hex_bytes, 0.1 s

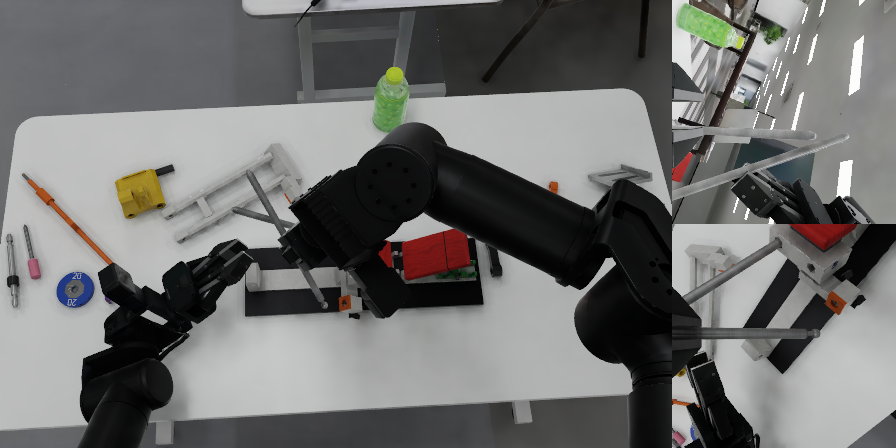R -57 874 312, -33 93 18, -70 -12 -71, 10. L -148 956 328, 79 -33 51, 40 -35 -85, 20. Camera 1107, 0 93 37, 100 0 0

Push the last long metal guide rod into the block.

7FD83981692B7D2702FFF800800800800800800CD4
